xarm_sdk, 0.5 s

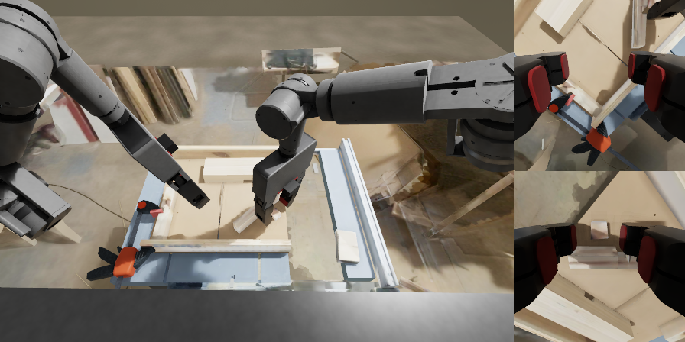R 534 -56 42, 3 4 -100, -69 73 0, 83. L 520 192 189, 17 -19 -97, -77 -64 -1, 106. Base. Camera 137 0 740, 62 1 -78, 1 -100 0
right.set_servo_cartesian([533.8, -55.5, 42.0, 179.8, 2.9, -136.6])
right.set_gripper_position(668)
left.set_servo_cartesian([519.8, 191.7, 188.6, -179.2, -14.8, -50.5])
left.set_gripper_position(849)
base.move(0.0, 0.0, 0.0)

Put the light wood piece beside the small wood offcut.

right.set_servo_cartesian([525.9, -62.6, 84.8, 179.5, 2.8, -134.6])
right.set_gripper_position(849)
left.set_servo_cartesian([519.8, 191.9, 188.5, -179.1, -14.7, -50.5])
left.set_gripper_position(850)
